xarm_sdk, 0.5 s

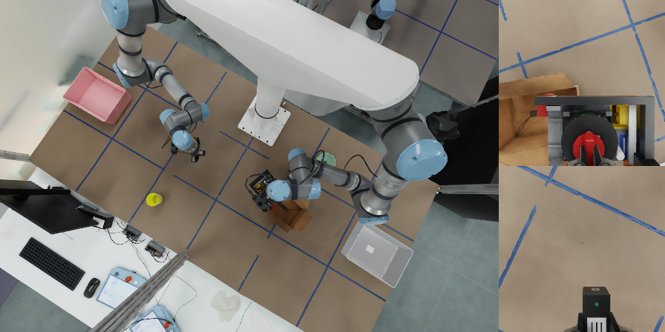R 396 -209 172, 0 0 -100, -90 -43 0, 31. L 388 247 286, 0 1 -100, -33 -94 -1, 10. Camera 445 151 1362, -10 -6 -99, -50 87 0
right.set_servo_cartesian([396.3, -209.2, 171.7, 180.0, 0.0, -64.6])
right.set_gripper_position(297)
left.set_servo_cartesian([387.9, 246.9, 286.2, -179.6, 0.3, -19.5])
left.set_gripper_position(101)

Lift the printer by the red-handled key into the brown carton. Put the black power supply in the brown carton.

right.set_servo_cartesian([401.4, -30.5, 206.8, 180.0, 0.1, -84.8])
right.set_gripper_position(170)
left.set_servo_cartesian([411.8, 361.2, 284.2, -179.9, 0.0, -11.9])
left.set_gripper_position(0)
